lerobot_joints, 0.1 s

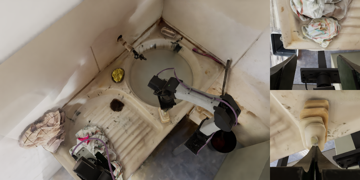R joints 8 87 64 -65 1 42, 233 -178 99, 4 -2 -100, -56 -83 -1, 0. L joints 9 72 77 -71 3 9, 241 262 215, 40 1 -92, 0 -100 -1, 66. Camera 122 173 1214, 25 -27 -93, -73 -68 0
{"right_j1.pos": 7.8, "right_j2.pos": 86.5, "right_j3.pos": 63.7, "right_j4.pos": -64.6, "right_j5.pos": 1.5, "right_j6.pos": 41.9, "right_grip.pos": 0, "left_j1.pos": 9.0, "left_j2.pos": 72.2, "left_j3.pos": 77.0, "left_j4.pos": -71.4, "left_j5.pos": 3.5, "left_j6.pos": 8.7, "left_grip.pos": 76}

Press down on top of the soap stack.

{"right_j1.pos": 8.0, "right_j2.pos": 89.2, "right_j3.pos": 64.2, "right_j4.pos": -64.0, "right_j5.pos": 2.1, "right_j6.pos": 42.1, "right_grip.pos": 0, "left_j1.pos": 9.0, "left_j2.pos": 72.2, "left_j3.pos": 77.0, "left_j4.pos": -71.4, "left_j5.pos": 3.5, "left_j6.pos": 8.7, "left_grip.pos": 76}
